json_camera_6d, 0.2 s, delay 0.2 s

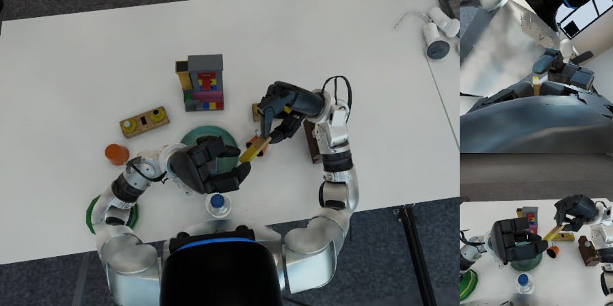R 65 -29 474, -56 83 -5, -63 -46 -63, 7, tips -21 74 119, -21 96 120, -53 48 55. L 21 12 482, 93 -18 33, 37 52 -77, 37, tips 26 58 122, 30 111 119, 58 47 55. Camera 725, 0 -29 -96
{"right": {"position": [0.065, -0.029, 0.474], "rotation": [0.547, 0.318, -0.774, -0.626, -0.459, -0.631], "gripper": 0.007, "thumb": [-0.021, 0.074, 0.119], "index": [-0.021, 0.096, 0.120], "middle": [-0.053, 0.048, 0.055]}, "left": {"position": [0.021, 0.012, 0.482], "rotation": [0.036, -0.833, -0.552, 0.374, 0.524, -0.765], "gripper": 0.037, "thumb": [0.026, 0.058, 0.122], "index": [0.030, 0.111, 0.119], "middle": [0.058, 0.047, 0.055]}}

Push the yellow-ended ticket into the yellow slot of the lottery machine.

{"right": {"position": [0.065, -0.029, 0.474], "rotation": [0.547, 0.318, -0.775, -0.626, -0.460, -0.630], "gripper": 0.000, "thumb": [-0.021, 0.074, 0.119], "index": [-0.021, 0.096, 0.120], "middle": [-0.053, 0.048, 0.055]}, "left": {"position": [0.026, 0.011, 0.485], "rotation": [0.051, -0.837, -0.544, 0.378, 0.521, -0.765], "gripper": 0.044, "thumb": [0.026, 0.058, 0.122], "index": [0.030, 0.110, 0.119], "middle": [0.058, 0.047, 0.055]}}
